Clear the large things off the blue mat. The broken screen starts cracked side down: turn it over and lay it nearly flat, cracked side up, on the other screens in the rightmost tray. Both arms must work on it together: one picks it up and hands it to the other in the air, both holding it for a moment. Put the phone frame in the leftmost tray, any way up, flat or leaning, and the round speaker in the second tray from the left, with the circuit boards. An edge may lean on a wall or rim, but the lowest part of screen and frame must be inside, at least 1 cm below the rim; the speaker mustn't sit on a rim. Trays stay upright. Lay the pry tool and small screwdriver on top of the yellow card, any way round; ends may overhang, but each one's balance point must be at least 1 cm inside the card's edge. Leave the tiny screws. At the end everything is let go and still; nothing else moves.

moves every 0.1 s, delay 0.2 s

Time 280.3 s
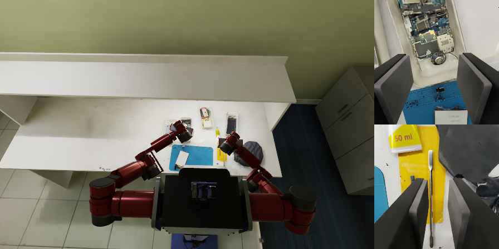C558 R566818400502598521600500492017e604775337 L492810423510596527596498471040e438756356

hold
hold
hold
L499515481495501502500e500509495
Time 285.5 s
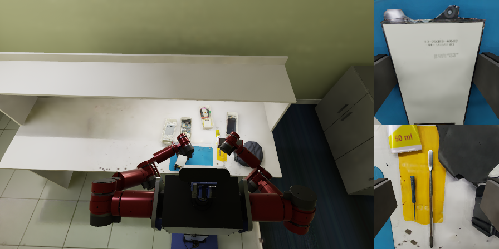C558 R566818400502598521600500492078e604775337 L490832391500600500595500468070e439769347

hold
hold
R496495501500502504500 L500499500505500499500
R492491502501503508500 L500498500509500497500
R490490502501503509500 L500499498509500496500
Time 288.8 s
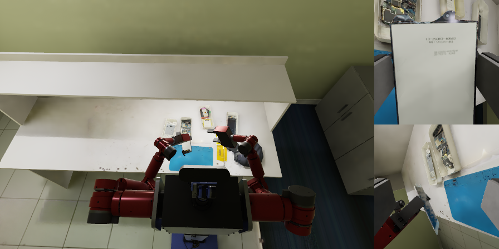C558 R534782407427552544542586469078e597785322 L496792406553571546579438503070e440785325

R484484501500505515500 L503473513499492485500
R484483501500505515500 L504472514499492484500
R483482501501505516500 L504472513499491484500
R483482501501505516500 L505471513499491483500e496500503
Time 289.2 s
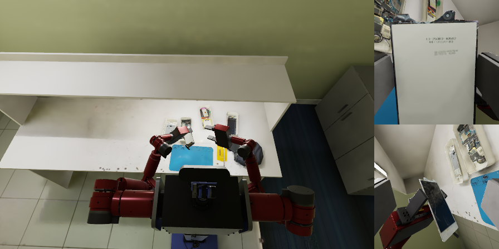C558 R527773408421532552518593469078e592787315 L498780412563558552560421515070e440784326

R483483501501504515500e493502486 L505472513498491483500e492501505
R483483502500504515500e496502488 L502474513499492485500
R485485502500505515500 L504473512499492484500
R484484501501505515500 L505473512499491484500e501499501
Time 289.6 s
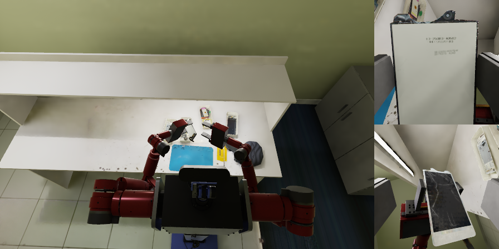C558 R520765410420511558493596471078e586788309 L500767417568542560536410523070e441783327

R490492500500502508500 L503484506499495491500e494501504
R497500498e504501501 L500499501
R500500500e507502502
hold
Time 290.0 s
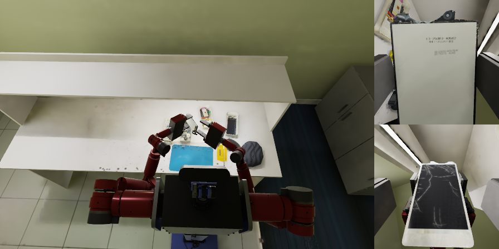C558 R516760410421500562479594473078e583788305 L502760420569534564520406527070e442783327

hold
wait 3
R492497497e501500502
R478492491500498498500e504499506
R476492489500497497500e505499508
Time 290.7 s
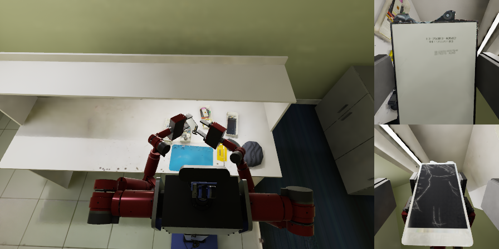C558 R515760410421500562478594473078e584788306 L502760420569534564520406527070e442783327

R489496495e503500504
R498500499
hold
hold
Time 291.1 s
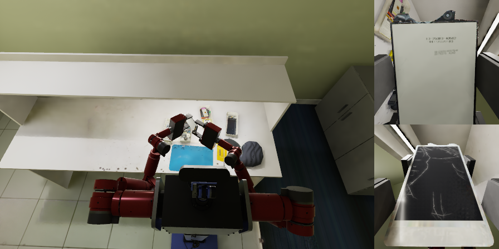C558 R509758408420502560482594472078e585788308 L502760420569534564520406527070e442783327

hold
R500500500500500500482
R500500500500500500482
R500500500500500500491
R500500500500500500491
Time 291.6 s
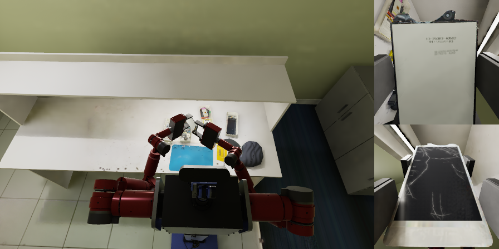C558 R509758408420502560482594472070e585788308 L502760420569534564520406527070e442783327

R500500500500500500491
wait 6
L500500500500500500514
L500500500500500500508
hold
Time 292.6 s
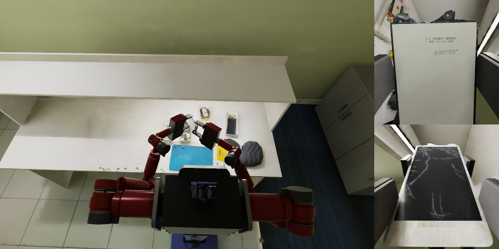C558 R509758408420502560482594472070e585788308 L502760420569534564521406527075e442783327

hold
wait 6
R507503504e506502502
R522508511e519505507
R526508513e522505508
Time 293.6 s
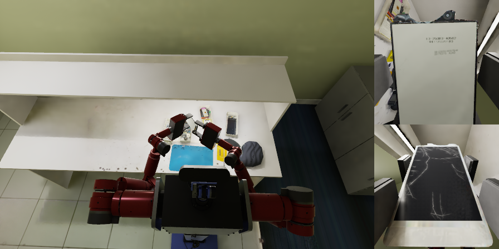C558 R511759409420502559481594472070e588788309 L502760420569534564520406527078e442783327

R514504507e512503504
R503501502
hold
hold
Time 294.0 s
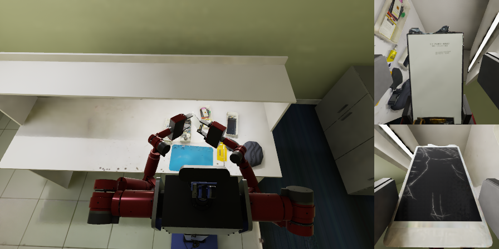C558 R516761411420502560482594472070e592789311 L502760420569534564520406527078e442783327

hold
R501504502501501498490e500500500
R503516510503502491490e500499504
R507532519505503481490e500496510
R514543528507503472490e500494516
R523552534508503466490e501492519
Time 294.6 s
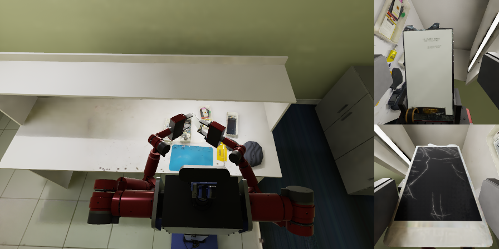C558 R518768415423512562496597476070e592788313 L502760420569534564520406527078e442783327

R535555539509504461490e501490521
R546554540509503457490e501489523
R555547538507502455490e502487524
R565540537505502454490e502485525
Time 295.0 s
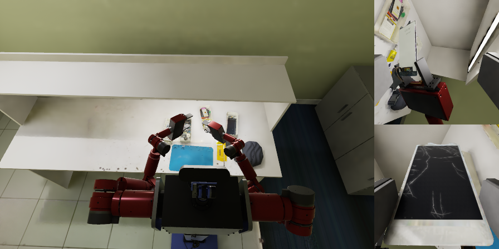C558 R533793431444546569552584486070e593784321 L502760420569534564520406527078e442783327

R570529533503502456490e501485523
R569517527502501460490e501486520
R562507520500501465490e501487517
R553501515499501471490e501488515
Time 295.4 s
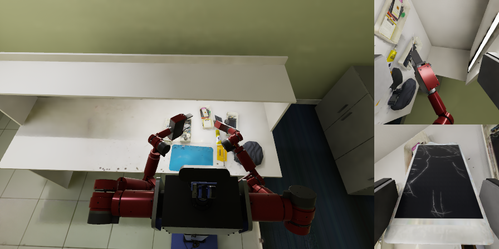C558 R563807444486568572593534487070e594779331 L502760420569534564520406527078e442783327

R539497511499500479490e501491510
R523498506499501487490e500495506
R507499502500500496490e500498502
hold
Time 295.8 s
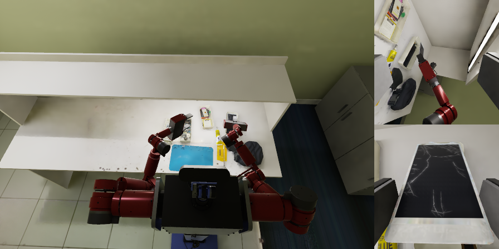C558 R581807448511571570599500485070e594775335 L502760420569534564520406527078e442783327

hold
hold
hold
R499513500e501502498
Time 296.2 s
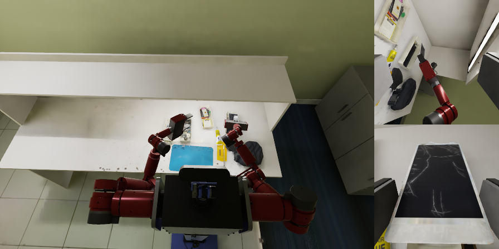C558 R582807448511571570599500485070e594775335 L502760420569534564520406527078e442783327

R499539500e505506495
R501545499e506506494
R503524498e503503497
R502505498
hold
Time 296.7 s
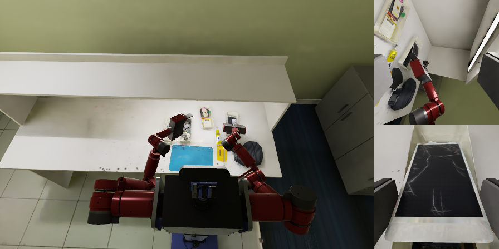C558 R581820448511571570599500485070e595776334 L502760420569534564520406527078e442783327

hold
hold
hold
R500500500500500500514
R500500500500500500509
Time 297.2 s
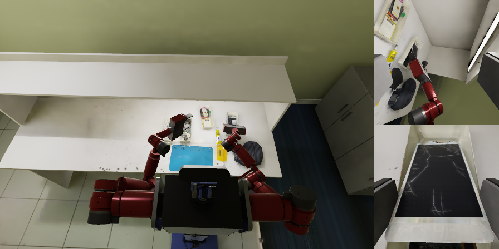C558 R582820448511571570599500485070e596776334 L502760420569534564520406527078e442783327

hold
hold
hold
hold
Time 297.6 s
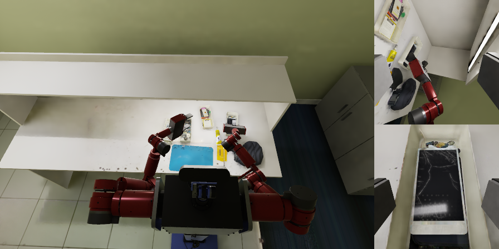C558 R582820448511571570599500485079e596776334 L502760420569534564520406527078e442783327

R500492500
R500485500
R499479494
R499474486
R499475483
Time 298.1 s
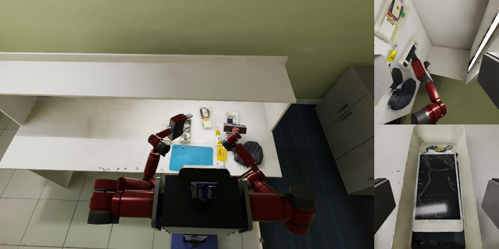C558 R582815446511571570599500485079e596777333 L502760420569534564520406527078e442783327

R499475483
R499486491
R499497499
hold
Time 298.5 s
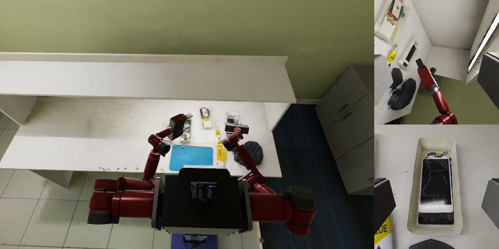C558 R581805440511571570599500485079e595779331 L502760420569534564520406527078e442783327

hold
hold
hold
hold
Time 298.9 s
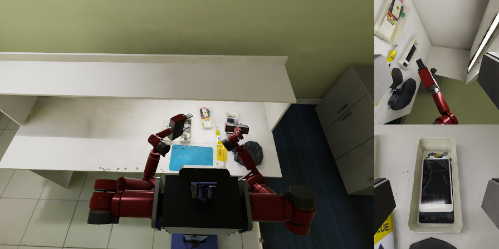C558 R581805440511571570599500485079e595779331 L502760420569534564520406527078e442783327

hold
hold
hold
hold
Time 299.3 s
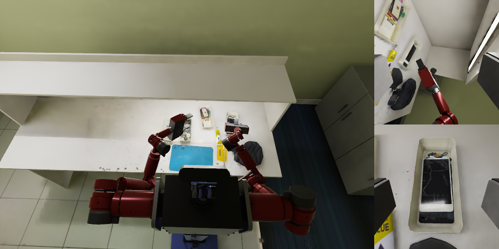C558 R581805440511571570599500485079e595779331 L502760420569534564520406527078e442783327

hold
hold
hold
hold
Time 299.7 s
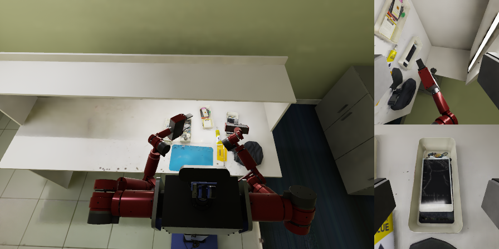C558 R581805440511571570599500485079e595779331 L502760420569534564520406527078e442783327

done
